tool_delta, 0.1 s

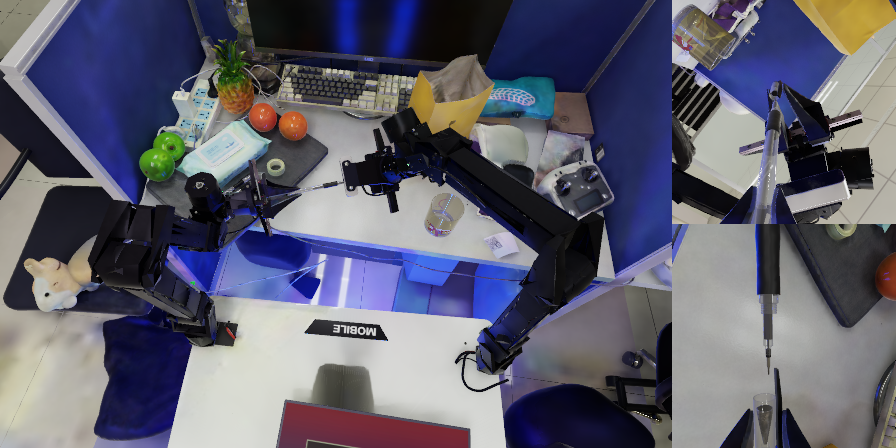R 76 712 498, -44 82 35, -22 -48 85, 14. L -79 716 461, 97 0 24, -16 -76 63, 8. Camera 894, 1 88 47, 100 -1 0

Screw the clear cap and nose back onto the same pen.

R501503500500500500486 L500500500500500500492
